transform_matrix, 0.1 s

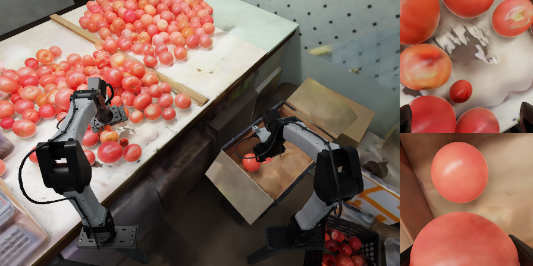R 306 -262 67, 6 5 -100, 43 -90 -2, 65. L 404 369 150, 31 -1 -95, 38 -92 13, 91. Camera -165 27 923, 57 -2 -82, 0 -100 2
right matrix: 0.902 0.427 0.065 0.306 0.425 -0.904 0.049 -0.262 0.079 -0.016 -0.997 0.067; gripper: 0.065
left matrix: 0.871 0.379 0.311 0.404 0.402 -0.916 -0.010 0.369 0.282 0.134 -0.950 0.150; gripper: 0.091

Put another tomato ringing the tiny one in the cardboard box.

right matrix: 0.900 0.430 0.068 0.298 0.429 -0.903 0.029 -0.279 0.074 0.003 -0.997 0.071; gripper: 0.063
left matrix: 0.849 0.491 0.197 0.394 0.486 -0.871 0.075 0.392 0.208 0.032 -0.978 0.132; gripper: 0.092
